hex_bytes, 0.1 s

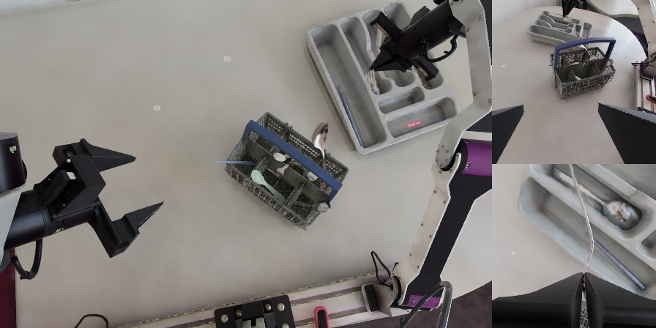R 278 605 377, -38 93 4, 77 34 -54, 3. L -157 468 94, 59 70 40, 57 -1 -82, 87. Camera 761, 0 97 26, 100 0 0

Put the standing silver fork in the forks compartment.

87A8538137DA85672EFFF800800800800800800000
